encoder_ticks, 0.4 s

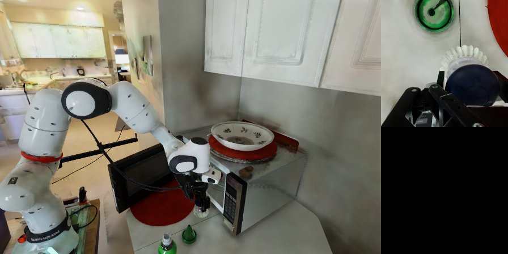R joints -3 25 -3 -121 2 149 -9, 587 -65 116, 4 1 -100, 0 100 1, 59. Camera 287 -660 777, 36 86 -37, 92 -39 0
2010,2334,2012,677,2076,3741,1947,59

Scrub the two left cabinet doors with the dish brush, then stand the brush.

2012,2095,2014,543,2075,3745,1943,19
